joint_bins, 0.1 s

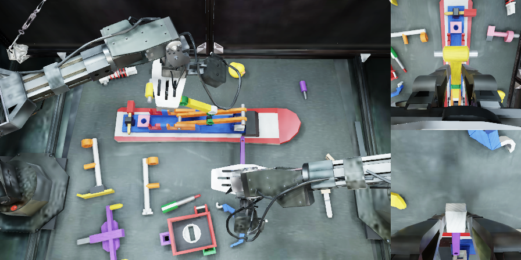R joints 1 13 18 -17 61 -78, 50 -86 59, 27 -1 -96, 2 100 -1, 23. L joints 26 18 -18 3 96 25, 197 99 196, 0 12 -99, 100 1 0, 15. Camera -127 -7 849, 35 5 -94, 3 -100 -4

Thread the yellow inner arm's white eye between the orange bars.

127 130 128 128 127 126 0 128 128 128 128 128 128 0
